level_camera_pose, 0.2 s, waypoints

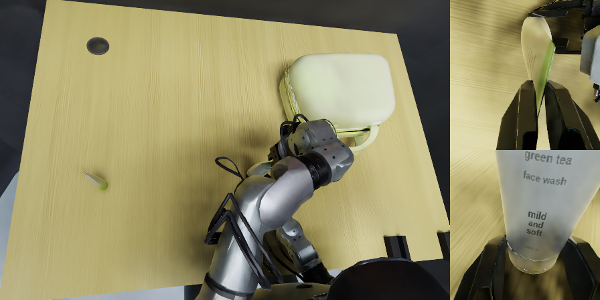R 222 701 144, -38 32 87, 92 0 40, 37. L 219 564 149, -7 100 -2, 24 0 -97, 7. Camera 715, 18 94 29, 98 -19 0
R555675286462532587592500540037 L555641287493600498524500403007

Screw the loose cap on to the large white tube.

R556675286459532586590501543031 L555641287493600499515500401000
